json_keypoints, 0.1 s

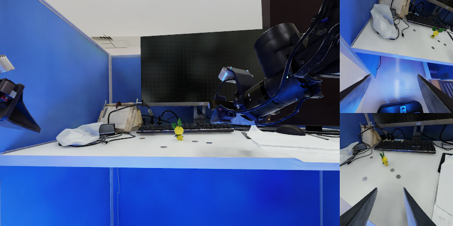R 353 -164 71, 85 34 -39, 33 -94 -9, 52. L 222 231 60, 81 -18 -55, -5 -97 23, 88. Camera -30 -33 94, 100 0 0, 0 -100 -1
{"right": {"points": [250.5, -204.7, 118.3, 341.1, -129.9, 74.6, 365.1, -197.7, 68.0]}, "left": {"points": [124.7, 252.7, 126.2, 219.6, 179.0, 72.5, 225.2, 283.9, 47.2]}}

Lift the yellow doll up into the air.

{"right": {"points": [276.8, -189.9, 112.0, 362.9, -110.7, 67.0, 391.3, -176.8, 62.7]}}
